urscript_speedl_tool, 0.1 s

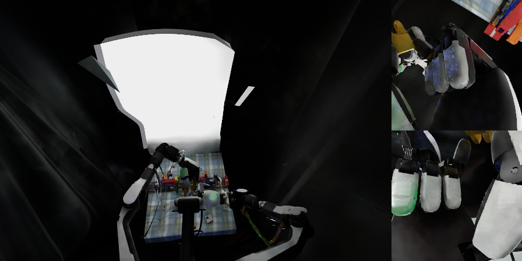R -35 964 408, -68 72 14, 71 60 36, 32, tips 52 107 66, 60 51 71, 27 85 -6, 44 78 -15, 57 75 -29. L -48 959 438, 47 -11 -87, 71 64 30, 22, tips 38 -96 71, 42 -51 77, 19 -77 4, 34 -75 -9, 48 -74 -22. Camera 1183, -2 77 64, 100 3 0

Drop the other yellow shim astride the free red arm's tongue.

speedl(in_tool([-0.034, 0.003, -0.027, 0.00, -0.04, 0.00]), a=5) # right
rq_move(152) # right
set_thumb([0.000, 0.000, 0.000]) # right
set_index([0.000, 0.000, 0.000]) # right
set_middle([0.000, 0.000, 0.000]) # right
set_ring([0.000, 0.000, 0.000]) # right
set_little([0.000, 0.000, 0.000]) # right
speedl(in_tool([-0.004, -0.001, 0.002, 0.00, 0.00, 0.00]), a=5) # left
rq_move(235) # left
set_thumb([0.000, 0.000, 0.000]) # left
set_index([0.000, 0.000, 0.000]) # left
set_middle([0.000, 0.000, 0.000]) # left
set_ring([0.000, 0.000, 0.000]) # left
set_little([0.000, 0.000, 0.000]) # left
